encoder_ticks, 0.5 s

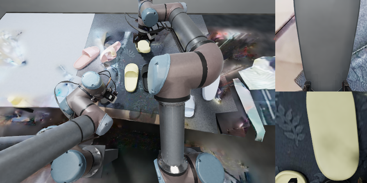R joints 99 -44 50 -93 -90 -178, 745 -26 152, -9 0 -100, 13 -99 -1, 88. L joints 53 -100 144 -137 -79 109, 363 236 67, 14 13 -98, 58 -82 -2, 50. Camera 78 3 764, 44 1 -90, 2 -100 0
3175,1552,2622,994,1029,25,88,2653,911,3690,493,1151,3286,50

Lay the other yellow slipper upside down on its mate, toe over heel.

3163,1566,2608,980,1023,-32,88,2653,911,3690,493,1151,3286,50
